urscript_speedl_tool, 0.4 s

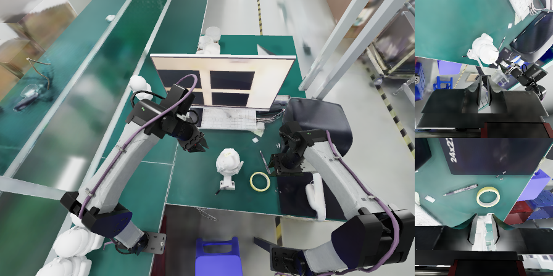R 237 669 185, 2 100 -9, -4 -9 -100, 36. L -40 513 232, 38 91 18, 79 -42 45, 14. Camera 782, -5 89 46, 100 5 0

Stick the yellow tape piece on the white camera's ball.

speedl(in_tool([-0.002, 0.002, 0.003, 0.00, 0.00, -0.01]), a=5) # right
rq_move(149) # right
speedl(in_tool([-0.001, 0.000, 0.003, 0.01, 0.00, 0.01]), a=5) # left
rq_move(216) # left
